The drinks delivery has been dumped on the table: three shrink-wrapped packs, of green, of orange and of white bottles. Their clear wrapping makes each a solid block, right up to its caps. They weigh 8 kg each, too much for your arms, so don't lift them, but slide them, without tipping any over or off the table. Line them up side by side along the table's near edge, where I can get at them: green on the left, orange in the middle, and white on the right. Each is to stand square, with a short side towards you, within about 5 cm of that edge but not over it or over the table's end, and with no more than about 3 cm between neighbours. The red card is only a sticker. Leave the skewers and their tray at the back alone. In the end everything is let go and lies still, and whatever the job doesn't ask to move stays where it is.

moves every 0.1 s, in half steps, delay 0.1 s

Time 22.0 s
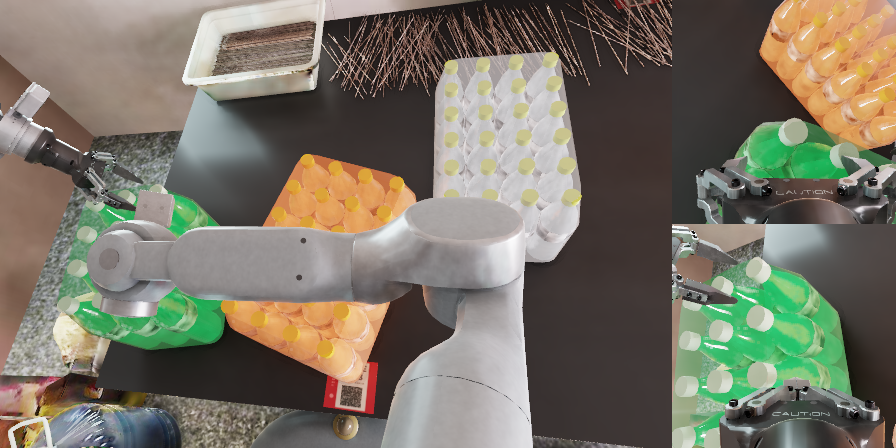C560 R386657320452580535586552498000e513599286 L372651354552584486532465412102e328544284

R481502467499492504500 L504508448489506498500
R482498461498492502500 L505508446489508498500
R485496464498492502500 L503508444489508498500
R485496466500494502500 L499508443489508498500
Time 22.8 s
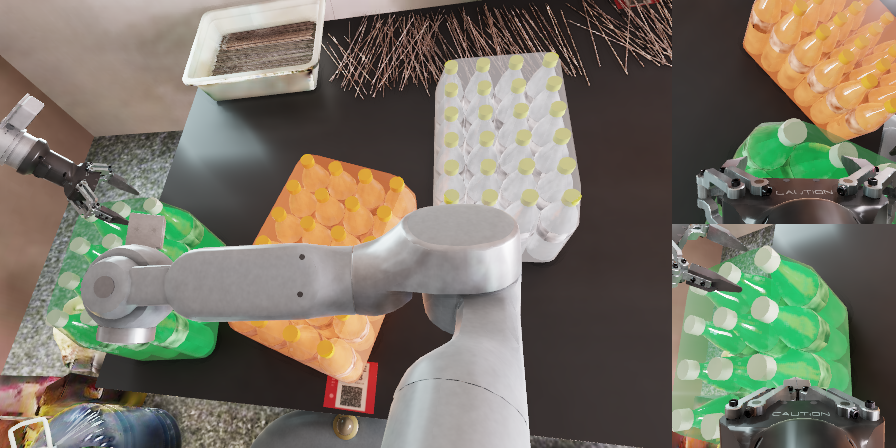C560 R383657310449580532585552504000e512600285 L370651346552584482527464410102e325543281

R486494472500494500500 L503508444490508500500
R486496472500494502500 L503508444492508500500
R487496474500494502500 L499508443491508498500
R487496474500494500500 L499508443489506498500
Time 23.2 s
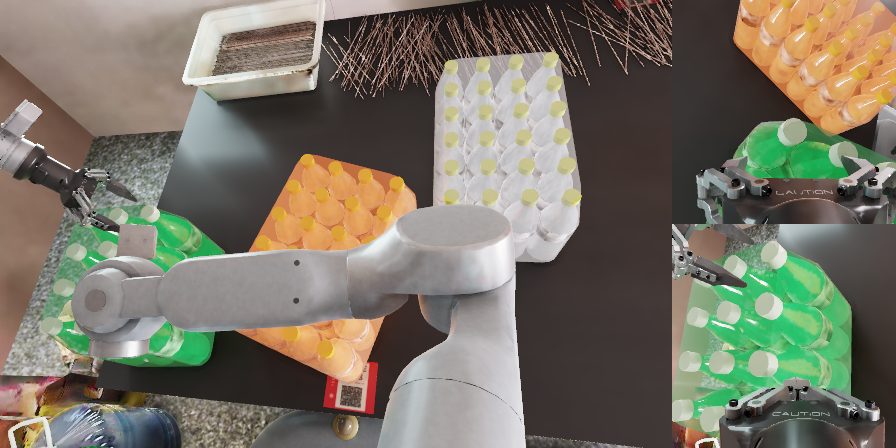C560 R381657305449580530585552507000e511601285 L370651342550584480523465409102e324541279

R488494474 L496508450490506500500
R488494474e493514493 L495508454490504500500
R490494473e494516491 L495508458491504498500
R491496477498496502500 L498508460491504498500
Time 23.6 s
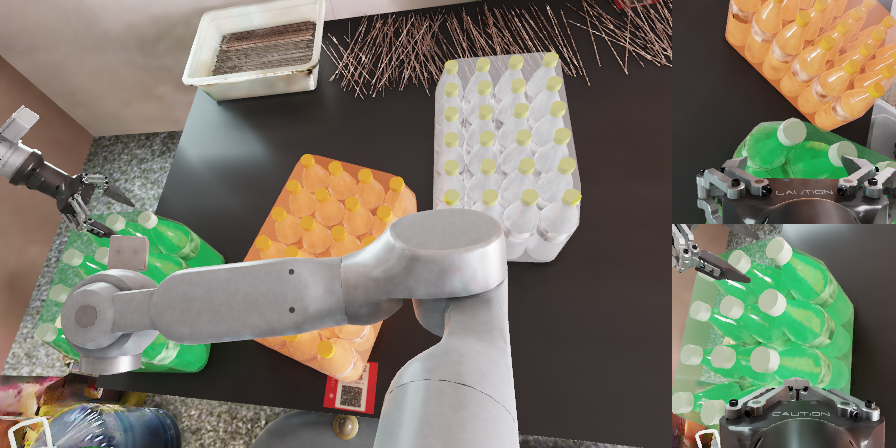C560 R380657301449581529585551509000e509602285 L369651339550584479522464409102e323540277

R492496481 L498508462490504500500e504490501
R492496483 L500508461490504500500e505488503
R493496485 L502510459492504500500
R494498489 L502510461492504500500
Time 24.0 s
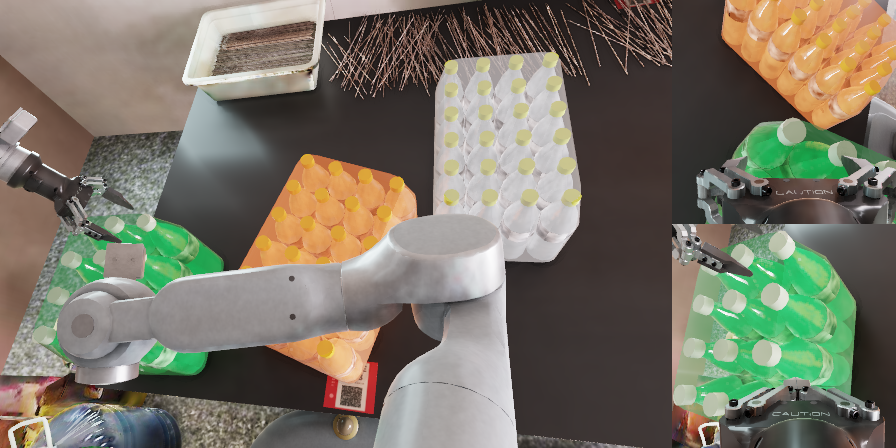C560 R379657298448581528585552509000e509603284 L369651337550584479521464409102e323539277

R492498491500496500500 L498508462490504500500
R493498493 L498508462490504500500
R495498495 L501508463490502500500
R495496495 L501510465490502500500
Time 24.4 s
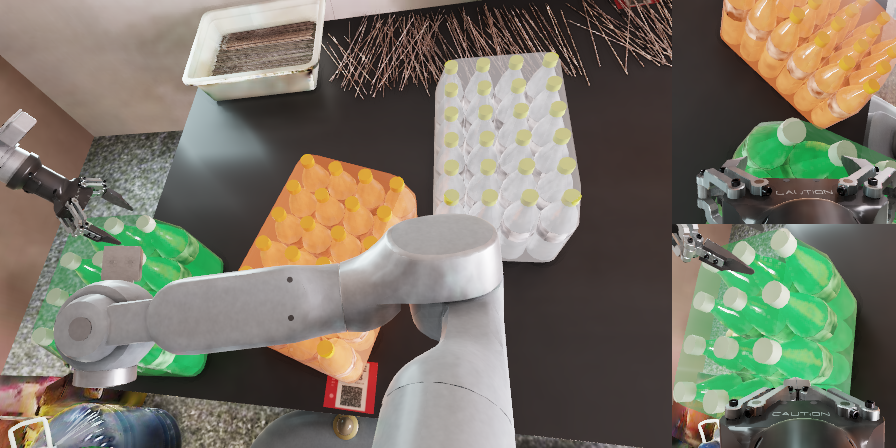C560 R379657297448581527585551510000e508603284 L368651337550584478520464409102e323539277

R494494493 L501510467492502500500
R494496493 L501508467492502500500
R495496497 L503508467492502500500
R495496497 L503508467490502500500
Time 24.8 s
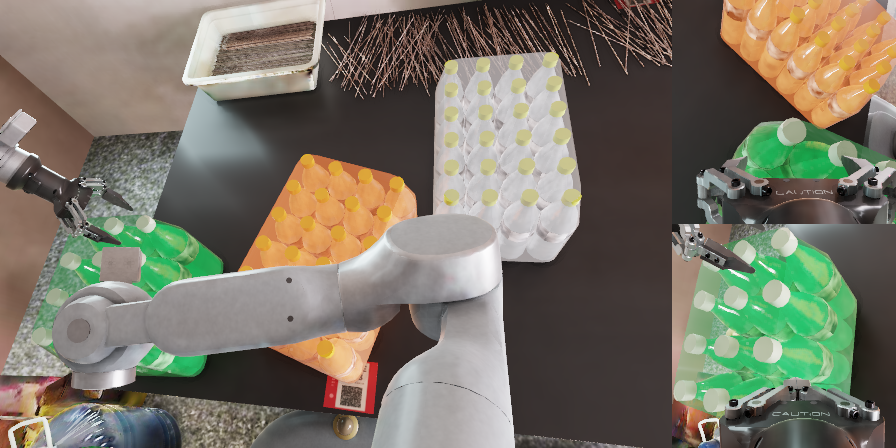C560 R379656296448581527585551510000e508603284 L368651337550584478520465409102e323539277

R495496497 L503508467489502498500
R496496499 L503508467489502498500
R496498499 L501510465492504500500
R496498499 L501510465492504500500
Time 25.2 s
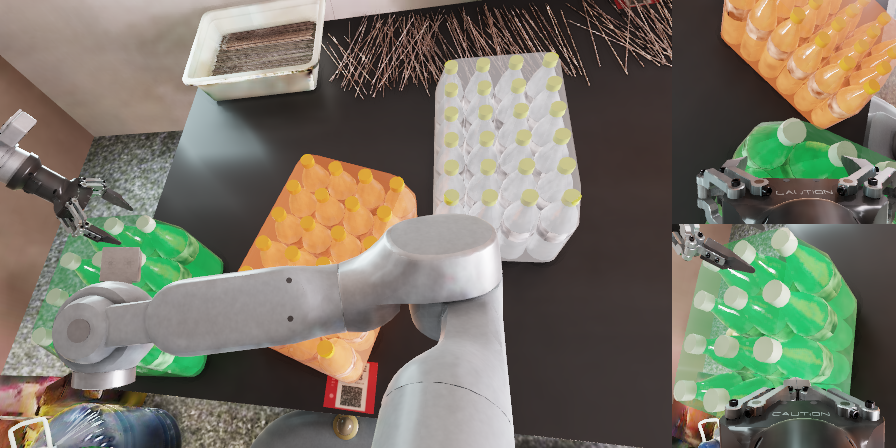C560 R379656296448581527585551510000e508603284 L368651337550584478520464409102e323539277

R496498499 L503508467490502500500
R496498499 L503508467489502498500
R496498499 L503508467489502498500
R496498499 L501510467492502500500
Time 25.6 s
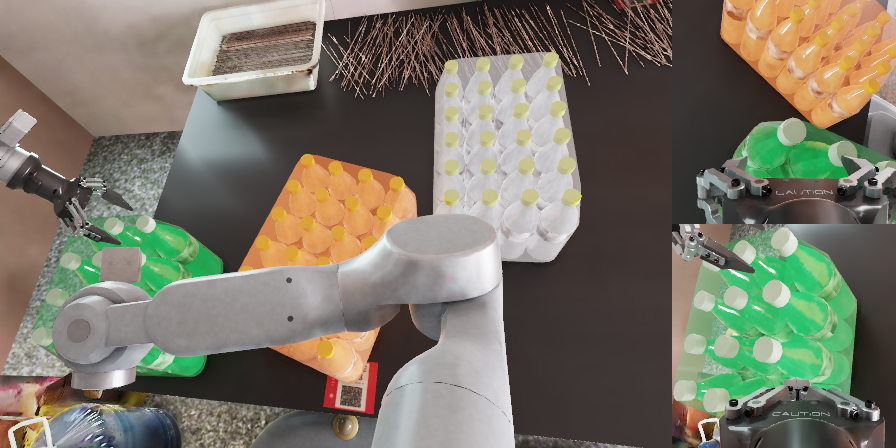C560 R379656296448581527585551510000e508603284 L368651337550584478520464409102e323539277

R496498499 L501510467492502500500
R496498501 L503508465492504500500
R496498501 L501508465490504500500
R496498501 L501508467489502498500
